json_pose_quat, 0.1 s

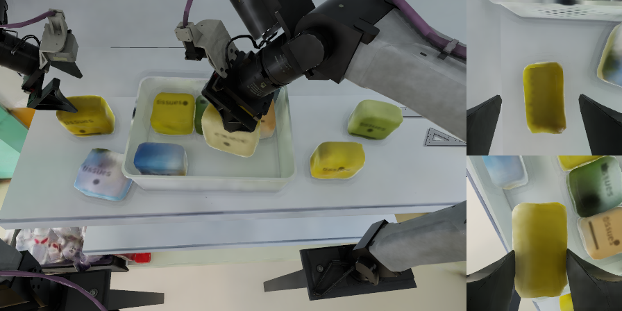R 257 -59 221, 25 52 -81, 90 -43 0, 52. L 395 266 149, 7 -66 -75, -99 2 -11, 86. Camera -32 -10 618, 46 -9 -88, -10 -99 5
{"right": {"position": [0.257, -0.059, 0.221], "rotation": [0.162, -0.805, -0.508, -0.259], "gripper": 0.052}, "left": {"position": [0.395, 0.266, 0.149], "rotation": [0.215, 0.641, -0.680, 0.284], "gripper": 0.086}}

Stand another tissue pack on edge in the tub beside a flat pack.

{"right": {"position": [0.241, -0.027, 0.220], "rotation": [0.220, -0.705, -0.623, -0.257], "gripper": 0.040}, "left": {"position": [0.397, 0.277, 0.150], "rotation": [0.203, 0.650, -0.678, 0.277]}}
